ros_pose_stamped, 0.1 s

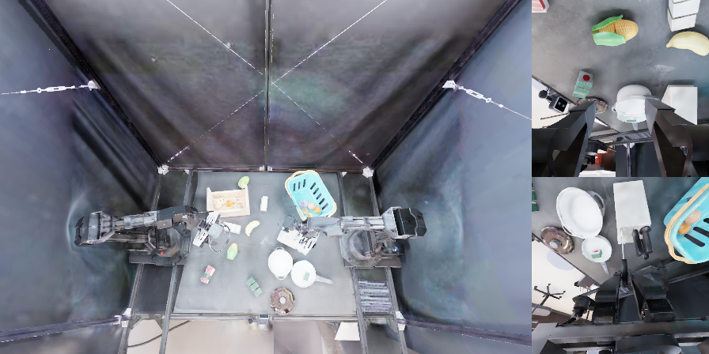R -19 -191 206, -6 -14 -99, 88 -47 1, 11. L -3 195 196, -25 -52 -82, 90 -43 0, 45. Camera -231 10 1258, 44 -1 -90, 1 -100 1
right_pose: {position: {x: -0.0191, y: -0.1908, z: 0.2060}, orientation: {x: 0.856, y: 0.512, z: -0.061, w: 0.043}}
right_gripper: {position: 0.0107}
left_pose: {position: {x: -0.0031, y: 0.1948, z: 0.1961}, orientation: {x: 0.805, y: 0.512, z: -0.254, w: 0.160}}
left_gripper: {position: 0.0447}

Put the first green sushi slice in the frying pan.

right_pose: {position: {x: -0.0119, y: -0.1724, z: 0.1989}, orientation: {x: 0.854, y: 0.512, z: -0.077, w: 0.047}}
right_gripper: {position: 0.0000}
left_pose: {position: {x: -0.0023, y: 0.1925, z: 0.1972}, orientation: {x: 0.805, y: 0.511, z: -0.254, w: 0.161}}
left_gripper: {position: 0.0440}
